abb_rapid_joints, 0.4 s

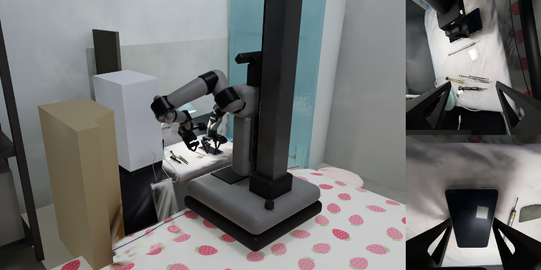R joints -48 38 -66 -84 -60 -46 -52, 410 -130 81, 1 1 -100, -4 100 1, 77. L joints -45 65 -75 -131 -5 28 -26, 361 68 183, 31 -44 -84, -90 14 -40, 89. Camera -1073 1162 894, 72 -60 -34, -64 -77 0
T_ROB_R: MoveAbsJ [-48.0,38.2,-66.4,-83.7,-60.3,-46.2,-51.7], vmax, fine, tool0;
T_ROB_R: g_MoveTo 76.6;
T_ROB_L: MoveAbsJ [-44.9,65.0,-74.9,-130.8,-4.8,28.0,-25.8], vmax, fine, tool0;
T_ROB_L: g_MoveTo 89.1;

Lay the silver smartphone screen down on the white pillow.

T_ROB_R: MoveAbsJ [-49.2,44.9,-64.4,-87.3,-52.8,-49.5,-44.3], vmax, fine, tool0;
T_ROB_R: g_MoveTo 63.7;
T_ROB_L: MoveAbsJ [-41.5,62.5,-74.0,-128.1,-8.1,20.7,-21.0], vmax, fine, tool0;
